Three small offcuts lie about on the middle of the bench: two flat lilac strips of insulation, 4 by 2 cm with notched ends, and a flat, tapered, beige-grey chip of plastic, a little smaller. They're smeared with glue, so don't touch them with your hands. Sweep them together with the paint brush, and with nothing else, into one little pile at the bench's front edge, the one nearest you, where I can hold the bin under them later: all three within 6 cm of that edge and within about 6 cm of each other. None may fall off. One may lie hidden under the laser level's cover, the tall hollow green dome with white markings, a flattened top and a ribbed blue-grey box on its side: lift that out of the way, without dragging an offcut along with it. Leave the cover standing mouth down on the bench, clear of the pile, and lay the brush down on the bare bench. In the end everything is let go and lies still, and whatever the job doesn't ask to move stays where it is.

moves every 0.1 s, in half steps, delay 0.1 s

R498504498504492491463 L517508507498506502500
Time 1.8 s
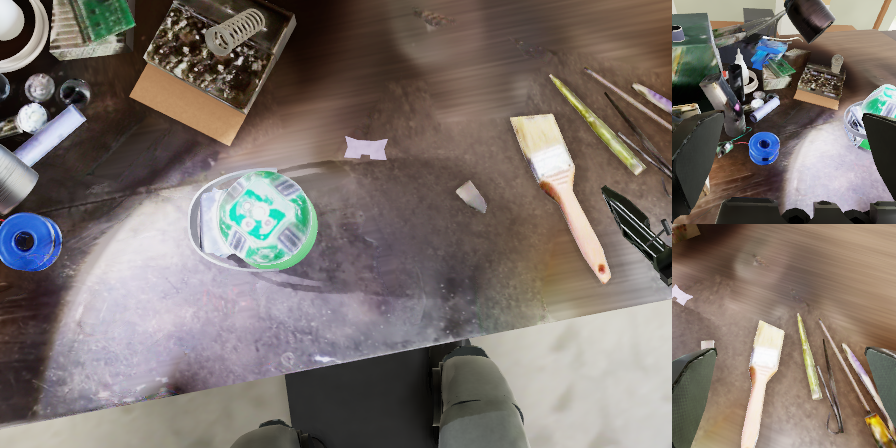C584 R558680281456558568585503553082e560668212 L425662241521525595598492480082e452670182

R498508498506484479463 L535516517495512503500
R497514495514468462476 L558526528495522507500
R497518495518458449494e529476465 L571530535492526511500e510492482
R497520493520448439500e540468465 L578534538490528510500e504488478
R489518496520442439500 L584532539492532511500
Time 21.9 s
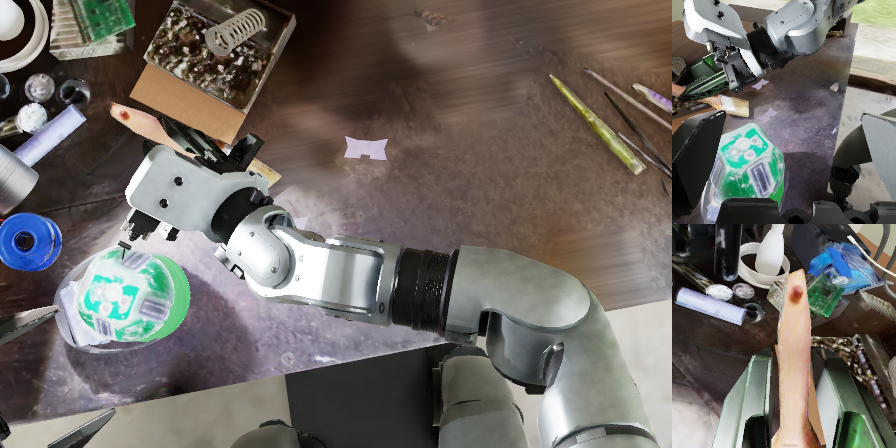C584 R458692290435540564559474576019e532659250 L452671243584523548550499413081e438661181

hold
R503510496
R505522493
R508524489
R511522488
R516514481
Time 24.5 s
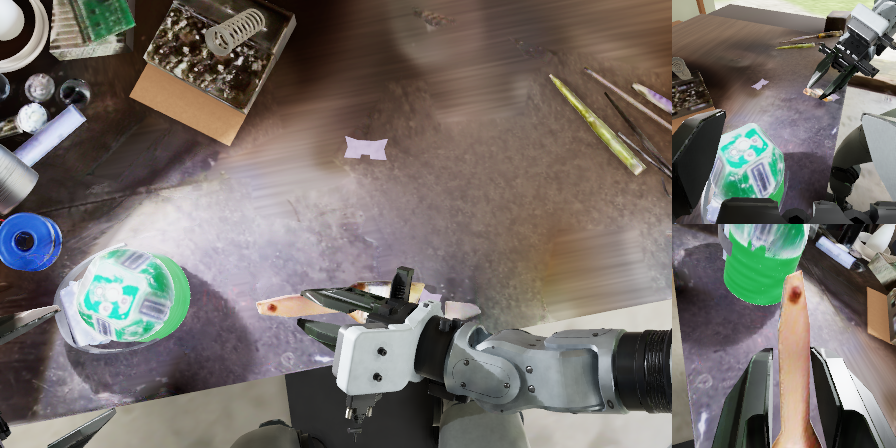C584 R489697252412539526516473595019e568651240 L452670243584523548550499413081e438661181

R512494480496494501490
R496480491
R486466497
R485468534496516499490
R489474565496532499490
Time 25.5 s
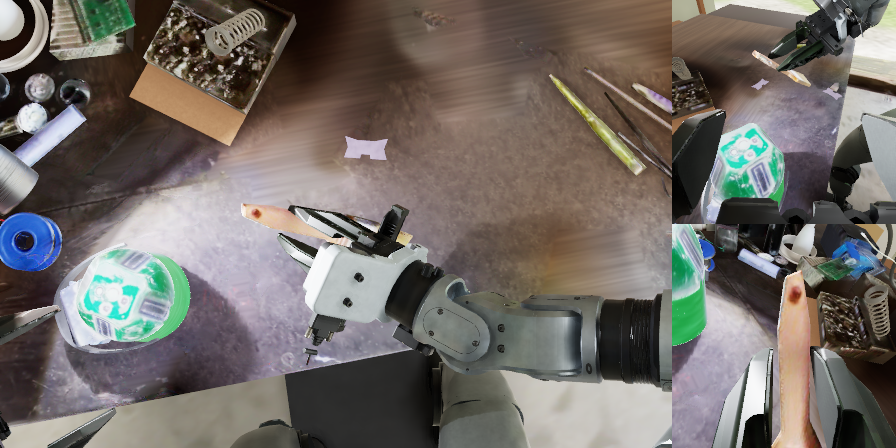C584 R486688273422535552545474585019e564651244 L452670243584523548550499413081e438661181

R517506638500564500490
R521508639500564500490
R525508640500564500490
R528506634500562500490
R529506630500562500490
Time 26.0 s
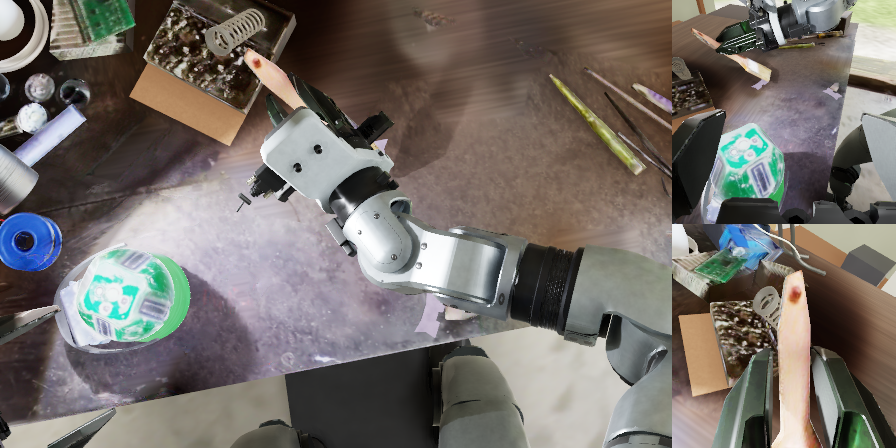C584 R485688301451533581578475558019e550657249 L452670243584523548550499413081e438661181

R529520598498546498490
R532532566498534498490
R528526534498518498490
R517510518500508498490
R510498510
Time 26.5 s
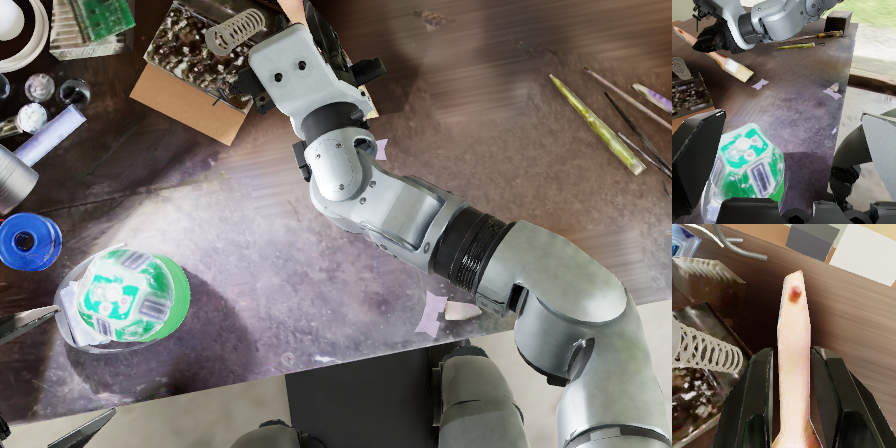C584 R488693317473534590590476536019e537658251 L452670243584523548550499413081e438661181

R503496505
R503496505
R503496505
R504498503
hold
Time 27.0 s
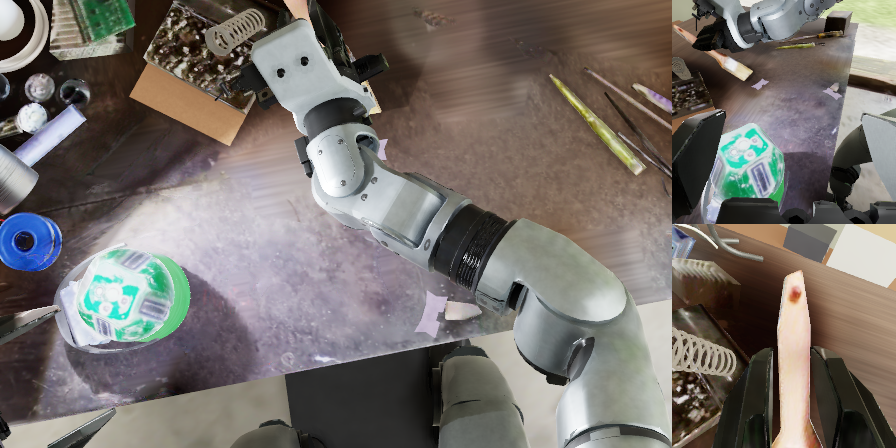C584 R489692317473534590590475536019e537658251 L452670243584523548550499413081e438661181

hold
R510508502500508500490
R516514501500516502490
R519520498500518502490
R516522491500514502490
R509520484500508500490
R504516478
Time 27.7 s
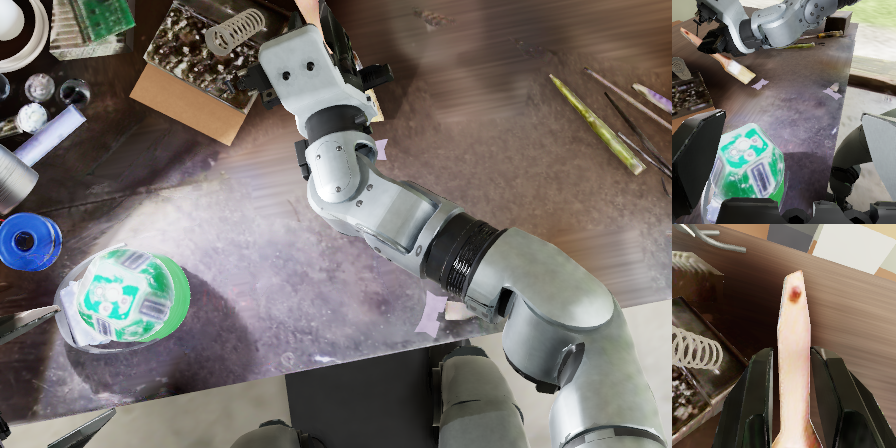C584 R492695317482533592593476527019e536660250 L452670243584523548550499413081e438661181

R500510469
R496510458
R496508448498490500490
R491508441498484500490
R488506436498480500490
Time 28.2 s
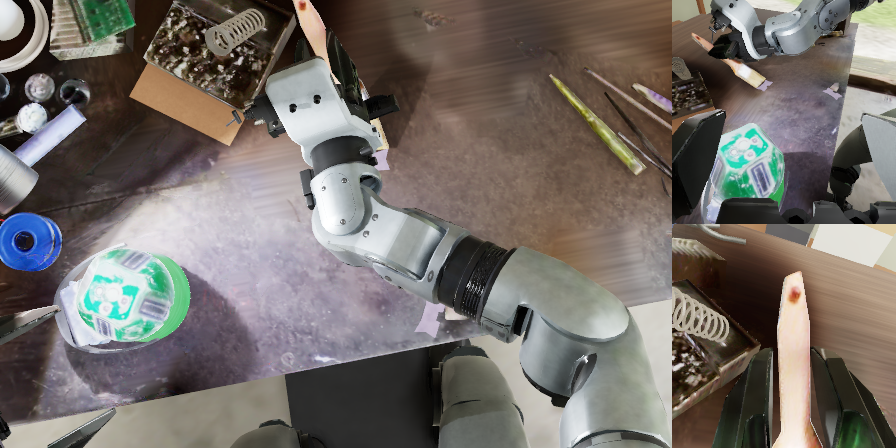C584 R493696310481533593593476527019e539662247 L452670243584523548550499413081e438661181

R485506434498480500490
R487506432500480500490
R489504431500480500490
R491504431498480502490
R493504431498482502490
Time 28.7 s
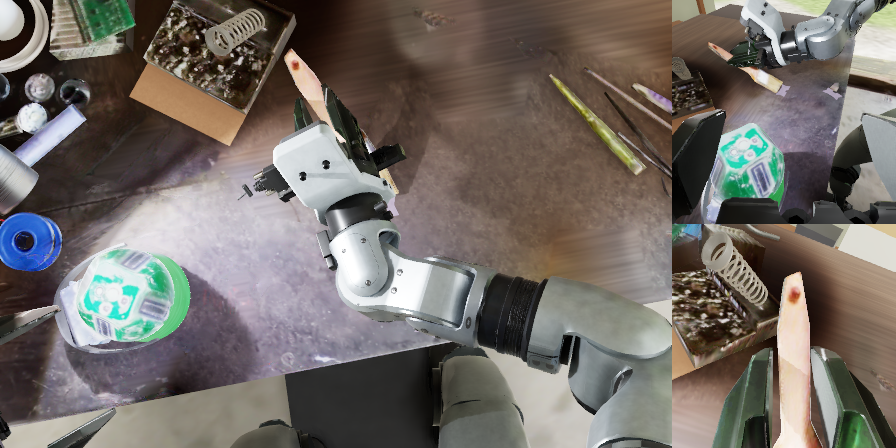C584 R492696298469532589588475539019e547663243 L452670243584523548550499413081e438661181

R495506432498482502490
R497506432498482500490
R500506431498480502490
R500506429498480502490
R504504429498480502490
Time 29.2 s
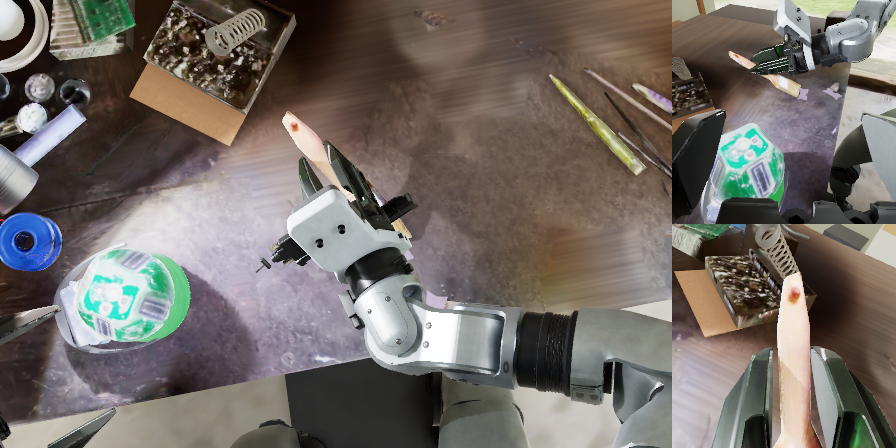C584 R492697285458532585583475550019e554663240 L452670243584523548550499413081e438661181

R504504429498480502490
R505504436498484502490
R502506441495486503490
R500500461495490503490
R499496475496494501490
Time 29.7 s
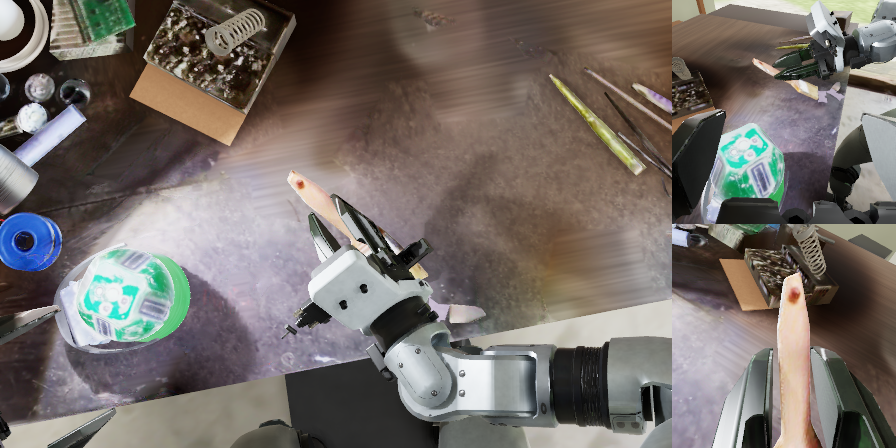C584 R494697274449532580576474559019e560661237 L452670243584523548550499413081e438661181

R494484491
R492476500
R493472507
R492470509494502501490
R496484501
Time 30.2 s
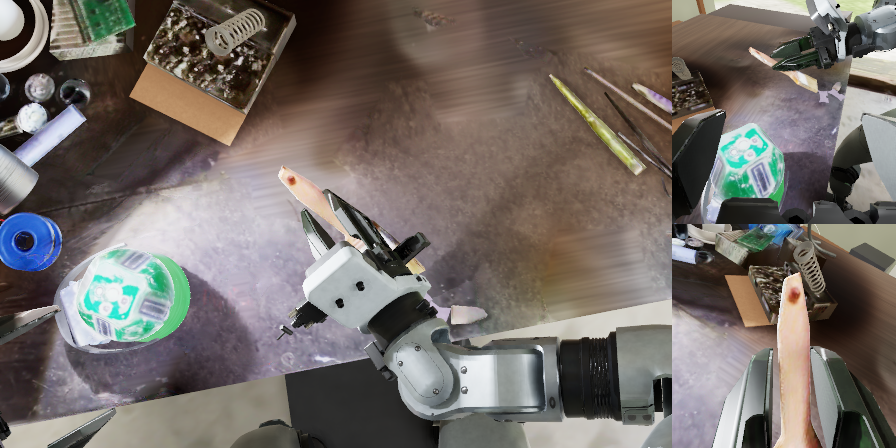C584 R492691275447531579575474561019e561659239 L452670243584523548550499413081e438661181

R501498496
R504506493
R504506493
R502506492
R502508492
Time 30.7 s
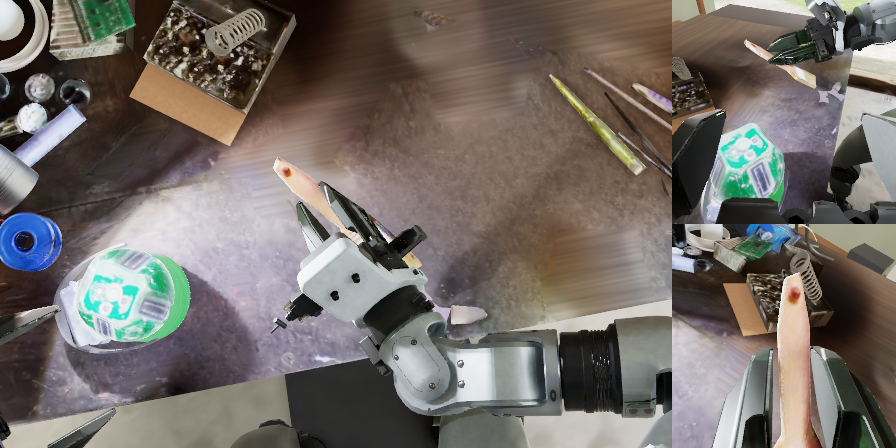C584 R492689276447531579575475561019e561659240 L452670243584523548550499413081e438661181

R501506494
R501504496
R501502496
hold
hold
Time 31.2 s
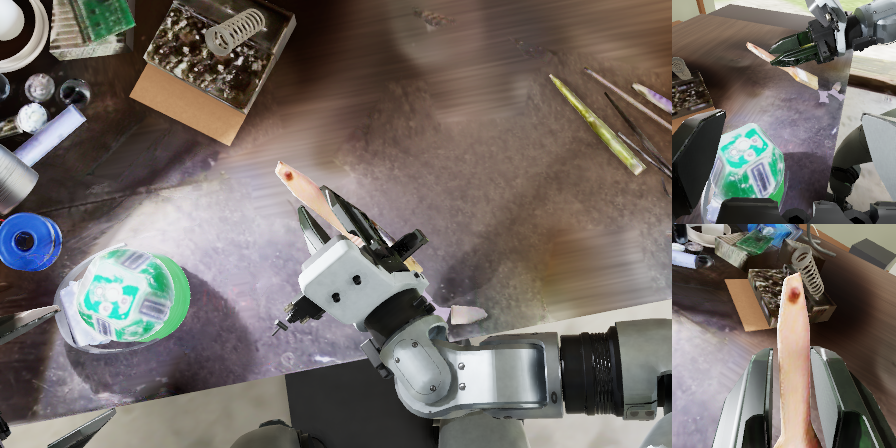C584 R492689275447533578576476561019e561658240 L452670243584523548550499413081e438661181

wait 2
R518508510490504498490
R535516519480510496490
R558526534465516493490
R573534541455520493490
R584536548449524492490
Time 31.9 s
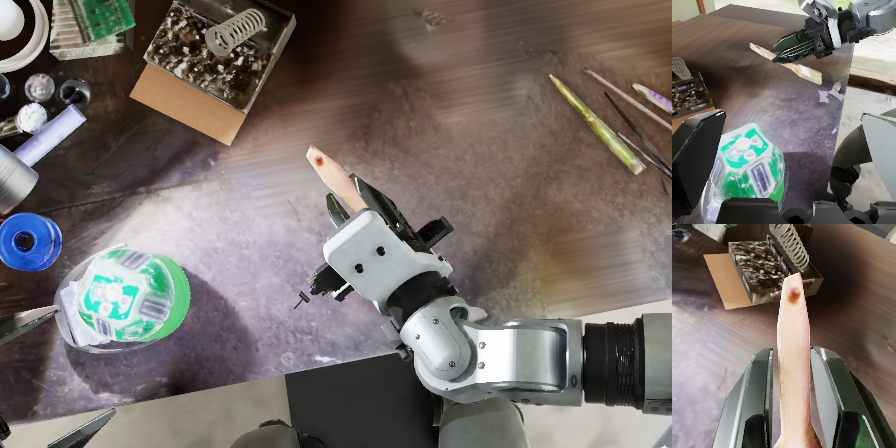C584 R500693279454545576579481559019e564655240 L452670243584523548550499413081e438661181

R584536549446526493490
R585538552447528491490
R590540551447528491490
R583546545451526492490
R577550542456524493490
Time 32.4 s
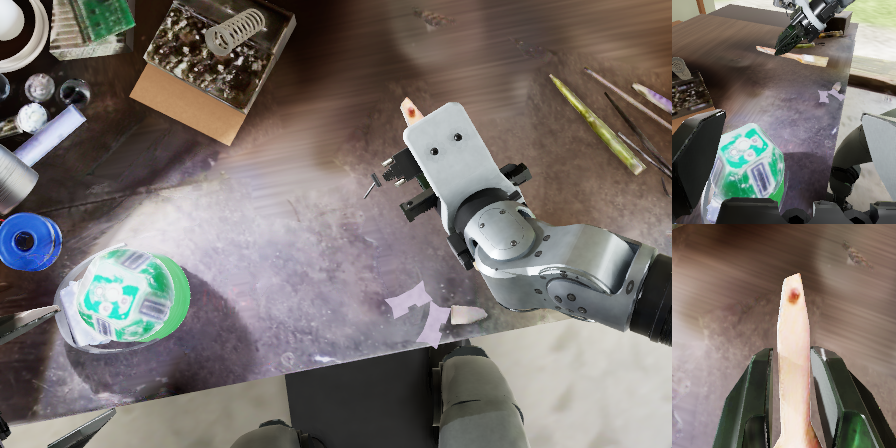C584 R519702289472575559588496548019e568646244 L452670243584523548550499413081e438661181

R549556528474516497490
R527560518488510498490
R512548511
R514532513
R512512513
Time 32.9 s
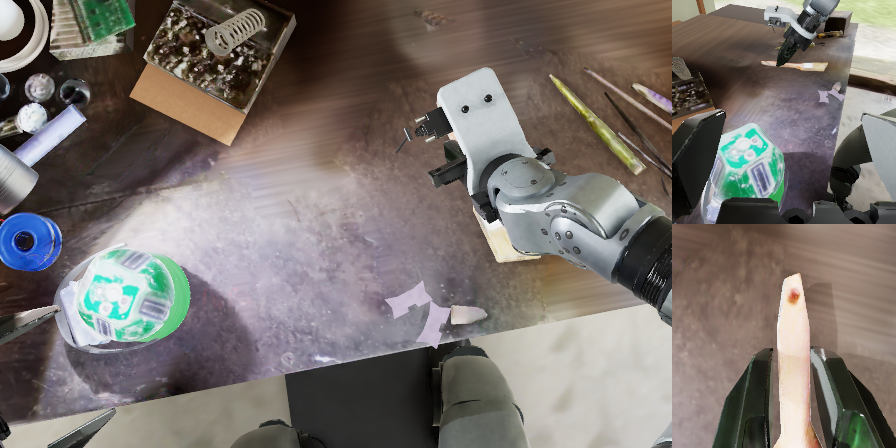C584 R525714292477585547591502540019e565648246 L452670243584523548550499413081e438661181

R508504512
R507502507
R509502506
R507502505
R507502505
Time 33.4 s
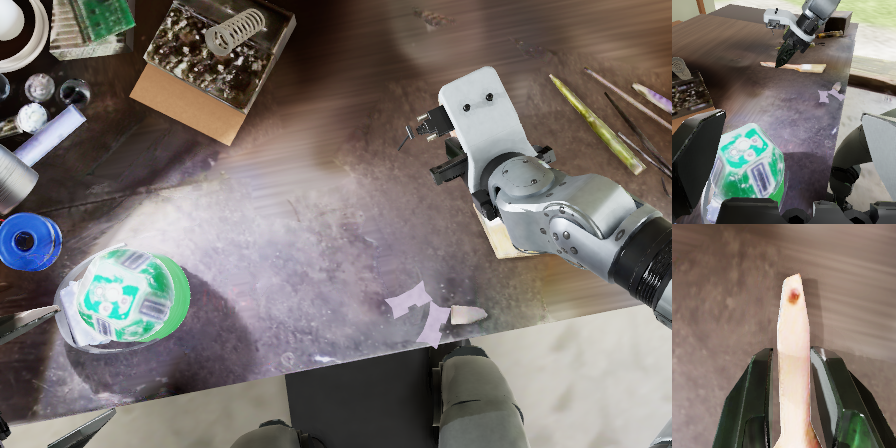C584 R526715293477584549592502540019e564648246 L452670243584523548550499413081e438661181

R507502504
R506500501
R504500501
R504500501
R504500501
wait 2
R502500500500500500522
R502500500500500500522
R502500502502500500517
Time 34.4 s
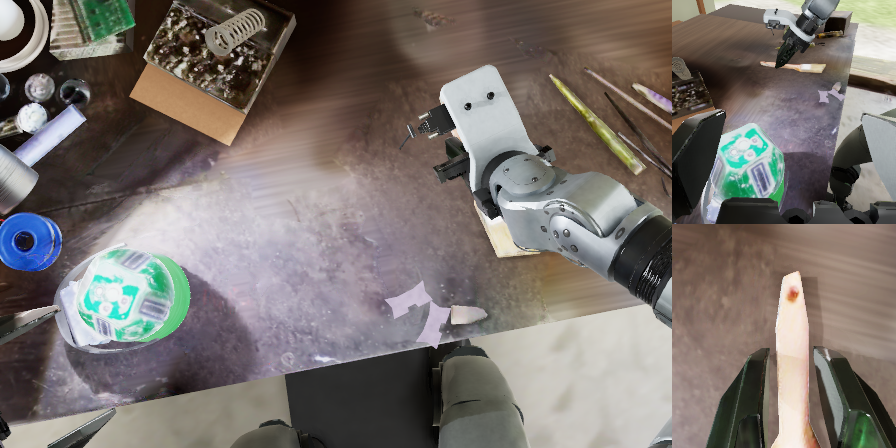C584 R526716293478585548592501540030e564648246 L452670243584523548550499413081e438661181

R498498502
R496498501
R496498501
R496498501
R496482501
R496466499
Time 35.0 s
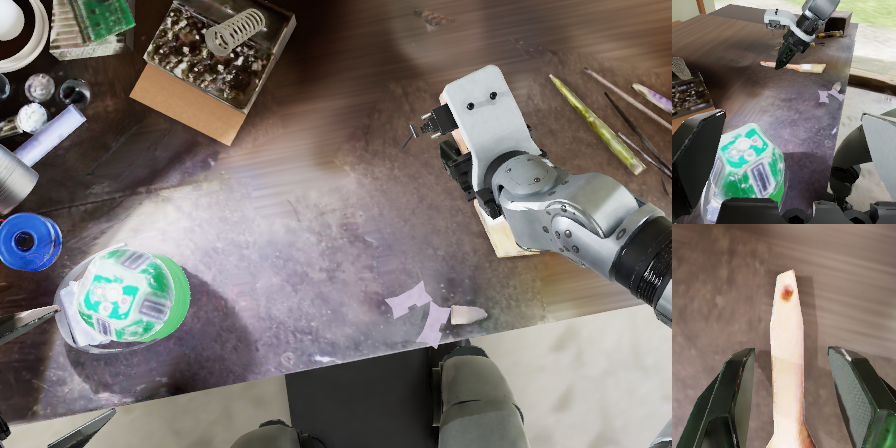C584 R527715293479585549592500540039e565648246 L452670243584523548550499413081e438661181

R508444502505498505500
R515430505511496508500
R531426506520492514500
R536430505525488517500
R533440511525488515500
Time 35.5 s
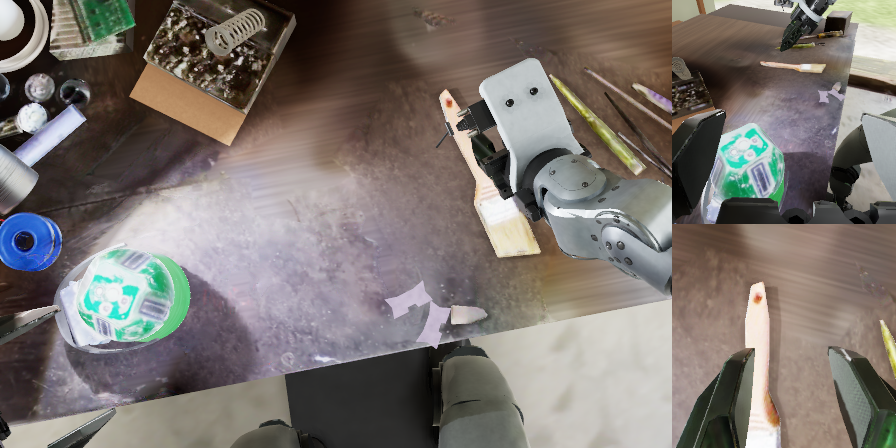C584 R534704293476581554591500542039e572641242 L452670243584523548550499413081e438661181

R518446514524488515500
R506466511514492511500
R500480510509496506500
R495490507
R499492506
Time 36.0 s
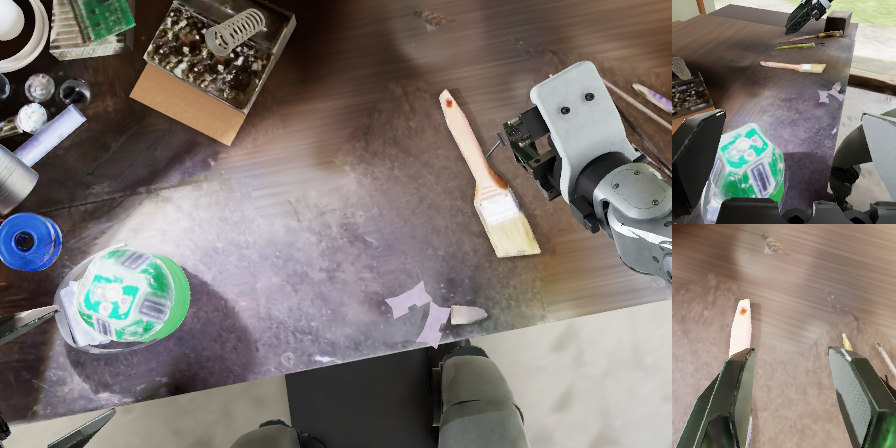C584 R538697294467572561588501547039e577635237 L452670243584523548550499413081e438661181

R499494504
R501494504
R501496504
hold
hold
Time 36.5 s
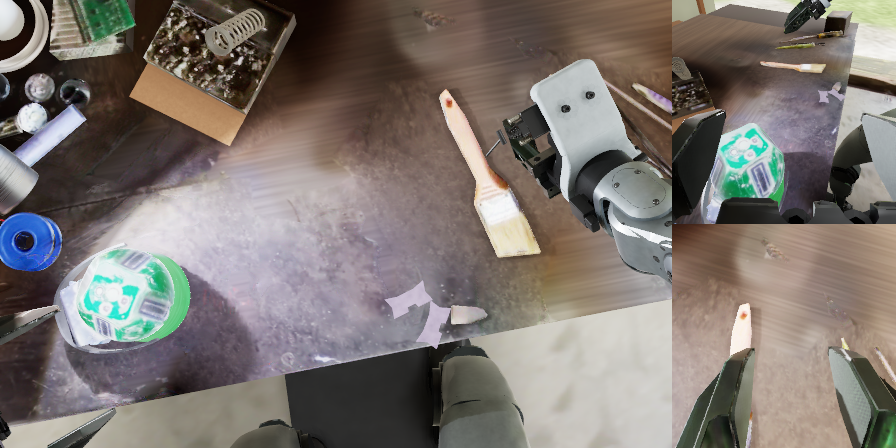C584 R538696295467571562588501547039e577635237 L452670243584523548550499413081e438661181

hold
hold
hold
hold
hold
